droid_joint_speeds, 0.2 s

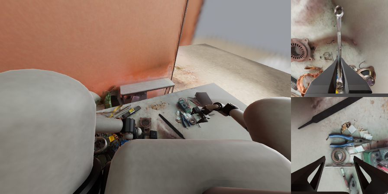R joints -7 53 -10 -77 -16 -27 -77, 435 -345 63, -7 43 -90, 99 17 0, 79. L joints -41 54 -93 -125 7 49 -20, 249 77 88, -5 -23 -97, -100 5 4, 9. Torso joints 689. Base. Camera 63 60 692, 70 0 -72, 0 -100 1

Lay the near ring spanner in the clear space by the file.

[0.00, 0.00, 0.00, 0.00, 0.00, 0.00, 0.00, 0.12, 0.22, -0.53, -0.31, 0.11, -0.30, 0.22, 0.13, 1.00, 0.000, 0.000, 0.000, 0.00]
